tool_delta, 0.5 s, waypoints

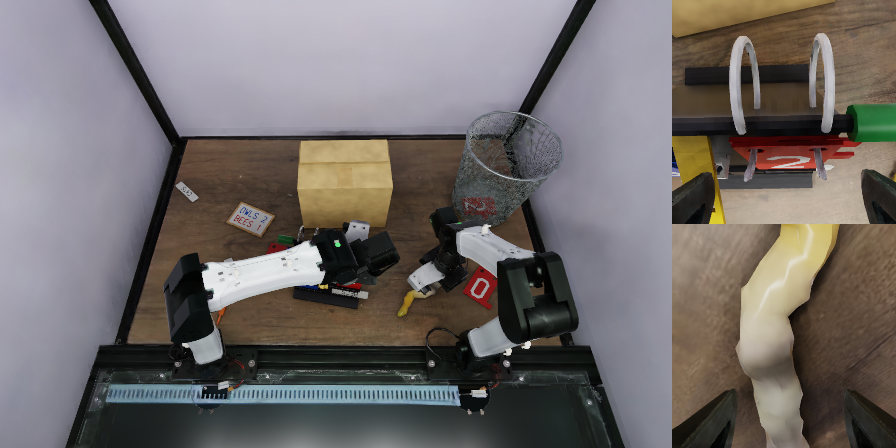R 264 935 392, 0 100 0, -55 -1 83, 58. L 25 784 368, 8 87 48, 98 1 -19, 76. Camera 959, -1 86 52, 100 1 0

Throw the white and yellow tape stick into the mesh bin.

R503492508502501498499 L500500500500500500501
